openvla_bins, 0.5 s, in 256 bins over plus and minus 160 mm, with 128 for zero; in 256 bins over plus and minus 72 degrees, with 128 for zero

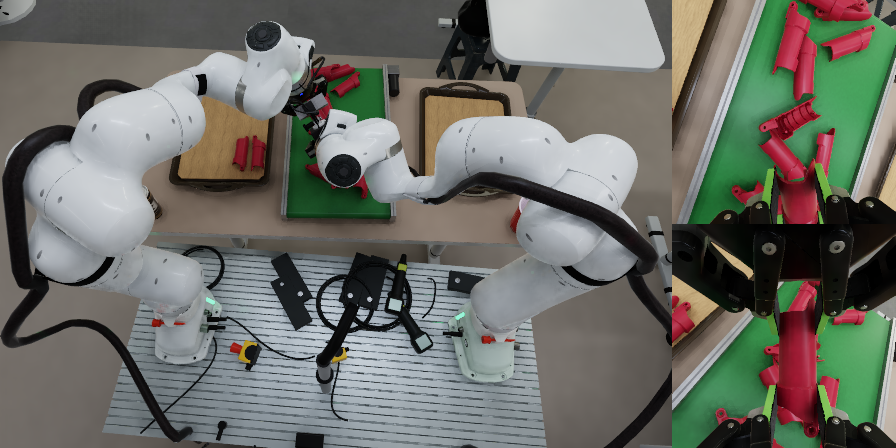R -24 -245 1125, -11 -41 91, 84 -52 -13, 39. L -64 -309 1117, 23 15 96, 85 -52 -12, 35. Camera 1085, 1 -42 -91

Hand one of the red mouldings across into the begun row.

129 132 118 128 128 128 165 123 122 128 128 128 128 0
